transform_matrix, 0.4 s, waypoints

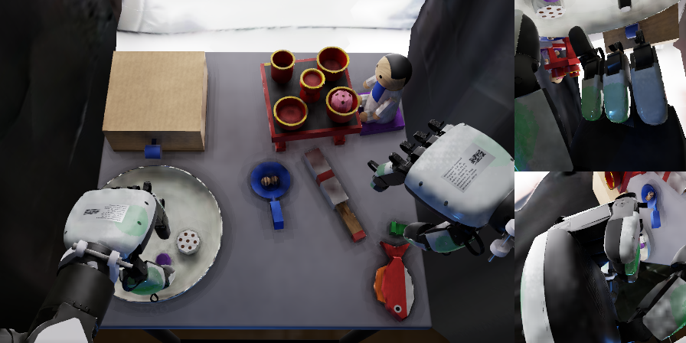R 364 -173 129, -20 69 -69, -76 -55 -33, 51, tips 36 108 76, 38 32 83, 11 74 12, 24 73 -4, 37 72 -19. L 328 117 54, 11 -76 -64, 99 13 2, 36, tips 50 -105 61, 49 -44 64, 29 -76 1, 46 -71 -7, 57 -73 -27. Camera 149 0 702, 41 0 -91, 0 -100 0
right matrix: 0.615 -0.764 -0.197 0.364 -0.464 -0.553 0.692 -0.173 -0.638 -0.334 -0.694 0.129; gripper: 0.051; thumb: 0.036 0.108 0.076; index: 0.038 0.032 0.083; middle: 0.011 0.074 0.012; ring: 0.024 0.073 -0.004; little: 0.037 0.072 -0.019
left matrix: -0.071 0.991 0.113 0.328 0.637 0.133 -0.760 0.117 -0.768 0.018 -0.640 0.054; gripper: 0.036; thumb: 0.050 -0.105 0.061; index: 0.049 -0.044 0.064; middle: 0.029 -0.076 0.001; ring: 0.046 -0.071 -0.007; little: 0.057 -0.073 -0.027

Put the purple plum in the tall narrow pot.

right matrix: 0.614 -0.764 -0.199 0.364 -0.464 -0.553 0.692 -0.173 -0.638 -0.333 -0.694 0.129; gripper: 0.055; index: 0.038 0.033 0.083
left matrix: -0.126 0.980 0.154 0.323 0.632 0.199 -0.749 0.122 -0.765 0.003 -0.644 0.045; gripper: 0.034; thumb: 0.050 -0.104 0.060
